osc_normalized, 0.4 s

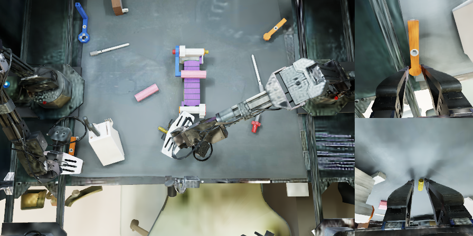R -149 67 14, 18 28 -94, -86 50 -2, 19. L -249 402 30, 14 -2 -99, -19 -98 -1, 23. Camera -291 28 1039, 18 1 -98, -1 -100 -1

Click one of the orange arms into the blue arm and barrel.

[-0.005, -0.023, 0.062, 0.000, 0.000, 0.000, 0.40, 0.006, 0.001, -0.002, 0.002, -0.009, -0.001, 1.00]
